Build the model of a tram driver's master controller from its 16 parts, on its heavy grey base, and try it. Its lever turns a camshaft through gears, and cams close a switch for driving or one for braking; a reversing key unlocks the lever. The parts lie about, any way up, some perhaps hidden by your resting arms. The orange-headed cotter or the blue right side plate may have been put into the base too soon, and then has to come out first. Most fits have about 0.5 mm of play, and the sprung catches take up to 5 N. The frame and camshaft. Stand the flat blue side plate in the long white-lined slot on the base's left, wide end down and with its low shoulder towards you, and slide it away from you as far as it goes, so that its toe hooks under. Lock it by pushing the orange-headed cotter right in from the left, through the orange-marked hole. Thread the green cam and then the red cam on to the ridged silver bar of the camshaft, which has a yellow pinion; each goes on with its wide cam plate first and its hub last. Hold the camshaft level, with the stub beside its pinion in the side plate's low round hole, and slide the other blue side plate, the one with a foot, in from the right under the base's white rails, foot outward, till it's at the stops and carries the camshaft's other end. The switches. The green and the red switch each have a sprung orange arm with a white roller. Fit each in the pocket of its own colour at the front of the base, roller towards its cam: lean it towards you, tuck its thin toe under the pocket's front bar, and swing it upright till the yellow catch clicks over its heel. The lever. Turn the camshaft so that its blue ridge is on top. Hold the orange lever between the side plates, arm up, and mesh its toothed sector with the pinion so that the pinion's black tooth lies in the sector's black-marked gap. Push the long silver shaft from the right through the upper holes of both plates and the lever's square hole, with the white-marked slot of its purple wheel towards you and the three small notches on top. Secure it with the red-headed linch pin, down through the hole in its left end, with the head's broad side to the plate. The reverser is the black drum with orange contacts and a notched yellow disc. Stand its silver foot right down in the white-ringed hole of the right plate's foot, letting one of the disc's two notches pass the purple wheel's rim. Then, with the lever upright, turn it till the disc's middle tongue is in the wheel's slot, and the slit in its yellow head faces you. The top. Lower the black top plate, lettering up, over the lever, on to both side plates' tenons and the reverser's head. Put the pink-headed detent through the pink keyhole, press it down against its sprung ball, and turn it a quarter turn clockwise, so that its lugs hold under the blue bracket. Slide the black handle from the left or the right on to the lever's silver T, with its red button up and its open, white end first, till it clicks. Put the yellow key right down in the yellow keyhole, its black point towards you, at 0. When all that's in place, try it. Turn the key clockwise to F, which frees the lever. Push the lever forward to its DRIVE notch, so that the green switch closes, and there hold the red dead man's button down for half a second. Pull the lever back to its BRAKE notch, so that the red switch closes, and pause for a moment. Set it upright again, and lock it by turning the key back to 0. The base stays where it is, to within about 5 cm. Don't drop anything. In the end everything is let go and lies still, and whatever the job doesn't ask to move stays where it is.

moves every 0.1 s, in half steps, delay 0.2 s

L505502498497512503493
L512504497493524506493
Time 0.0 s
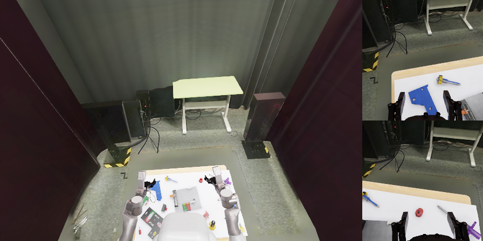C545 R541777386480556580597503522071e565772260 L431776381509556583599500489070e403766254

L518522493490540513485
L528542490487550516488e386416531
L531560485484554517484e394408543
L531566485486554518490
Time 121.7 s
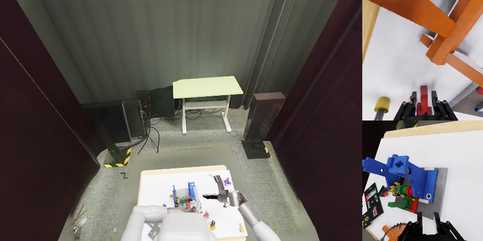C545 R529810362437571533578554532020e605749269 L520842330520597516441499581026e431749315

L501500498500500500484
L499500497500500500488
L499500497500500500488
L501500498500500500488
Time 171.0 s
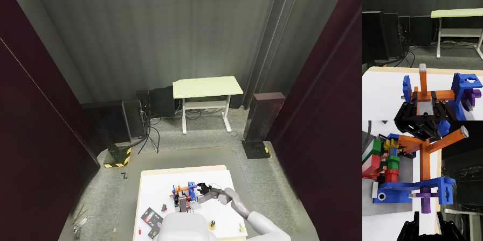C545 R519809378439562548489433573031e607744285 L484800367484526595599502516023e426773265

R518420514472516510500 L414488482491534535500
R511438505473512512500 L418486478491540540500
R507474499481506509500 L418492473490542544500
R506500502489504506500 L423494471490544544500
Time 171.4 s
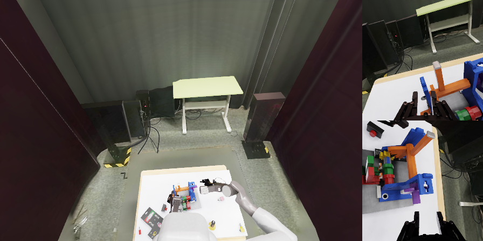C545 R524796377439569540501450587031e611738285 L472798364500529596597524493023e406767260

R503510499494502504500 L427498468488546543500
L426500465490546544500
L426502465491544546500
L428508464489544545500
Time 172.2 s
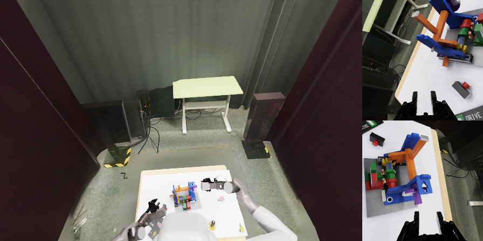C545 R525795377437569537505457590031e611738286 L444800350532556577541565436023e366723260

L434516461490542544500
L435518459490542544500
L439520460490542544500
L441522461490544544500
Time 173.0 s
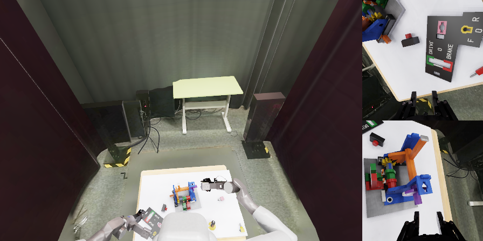C545 R525795377437569537505457590031e611738286 L420810332525587543450550429028e363699257

L469542447489542541500
L479548443488542538500
L496558439487540534500
L504566436486536533500
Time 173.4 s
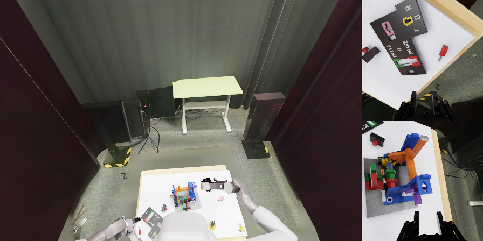C545 R525795377437569537505457590031e611738286 L411818323506595532418523448028e363701257

L517560446489524521500
L524548460491516511500
L516528474494508504500
L511512485
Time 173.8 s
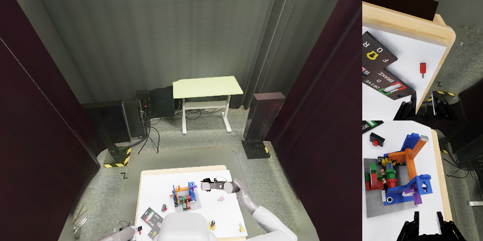C545 R525795377437569537505457590031e611738286 L410829313491596526406501467028e364712259

L503504493
L502502494
L503502493
L503502493
L502502496
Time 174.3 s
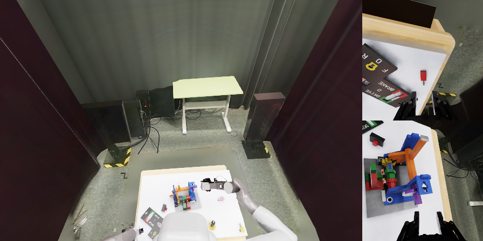C545 R525795377437569537505457590031e611738286 L412831312491596525405499469028e364715259

hold
hold
hold
hold
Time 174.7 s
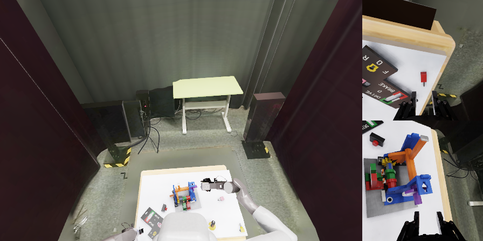C545 R525795377437569537505457590031e611738286 L412831311491597524405499469028e364715259

L498522506
L496538509
L497532507
L498526506
L497526507
L498526506
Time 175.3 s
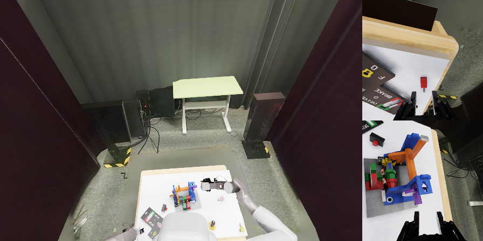C545 R525795377437569537505457590031e611738286 L411837312491597524405499469028e365719260

L498520506
L498516504
L498514504
L500514504
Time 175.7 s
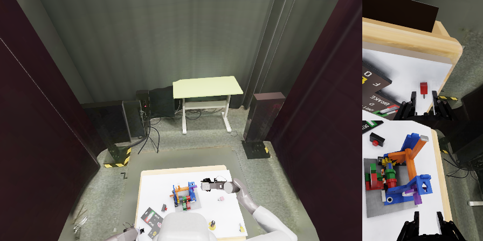C545 R525795377437569537505457590031e611738286 L411841313492597524405499469028e366723260

L500514504
L500514504
L498508504500502500472
L499502502500502500472
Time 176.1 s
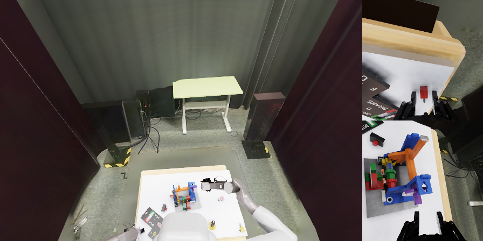C545 R525795377437569537505457590031e611738286 L411844314491597524405499469028e367725261

L499500502500500500484
L500500500500500500488
L500500500500500500488
L500500500500500500488
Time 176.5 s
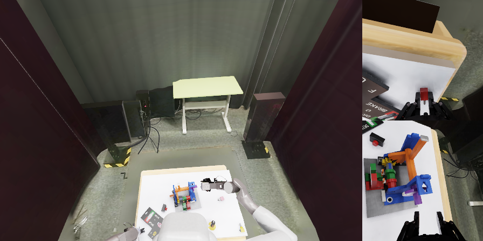C545 R525795377437569537505457590031e611738286 L411845314492597524405499470013e367725261

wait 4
L500484500
L500470500
L500454504
L500446504
L508444512494492489490
L516446518489484480490
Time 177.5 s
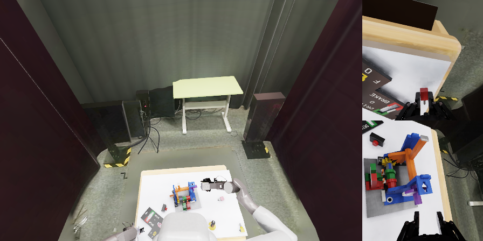C545 R525795377437569537505457590031e611738286 L411839314492597523405499469013e366721261

L527440544486478472490
L538438554482472466490
L541440570483470464490
L543446571483470464490
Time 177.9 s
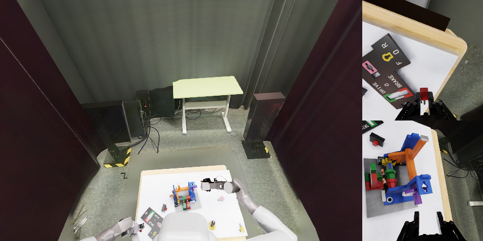C545 R525795377437569537505457590031e611738286 L416828316507599511411511456013e364715261

L547450573484470462490
L548452571481470463490
L550456572479470463490
L553458573480470461490
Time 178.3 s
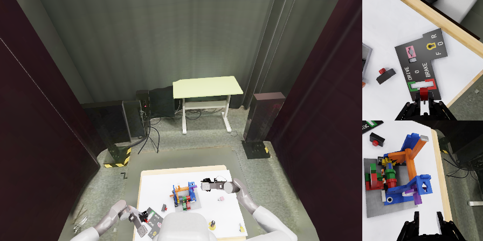C545 R525795377437569537505457590031e611738286 L426818328532595500428525435013e365719265

L552462571481470463490
L554464571479470463490
L557468570479468463490
L555470570479468463490
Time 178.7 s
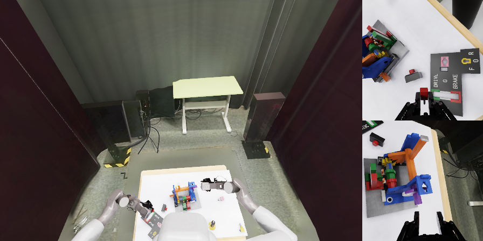C545 R525795377437569537505457590031e611738286 L438809340558581495452530418013e369728272

L556472566477470462490
L557474569477470462490
L560480568477468462490
L561484566476468461490
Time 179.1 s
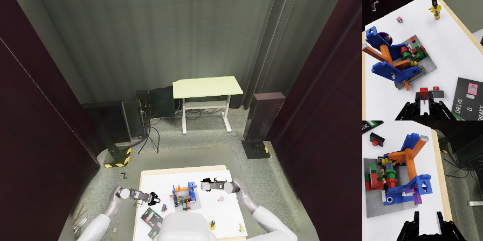C545 R525795377437569537505457590031e611738286 L450803353579561499479525405013e375737279

L560492563476470461490
L560500559475470463490e546540529
L550514546480476470490e542534523
L539526530485482478490
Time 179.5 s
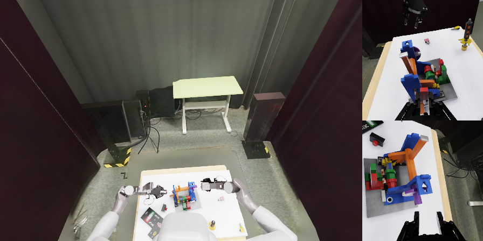C545 R525795377437569537505457590031e611738286 L462799367592537510506511401013e384746285

L531530520492490488490
L526534511495498496490
L515522506
L505506504
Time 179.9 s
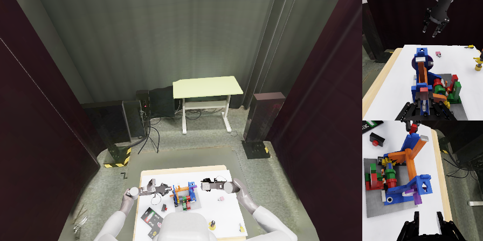C545 R525795377437569537505457590031e611738286 L470803373595526517518500402013e391751288

hold
hold
hold
L503506499
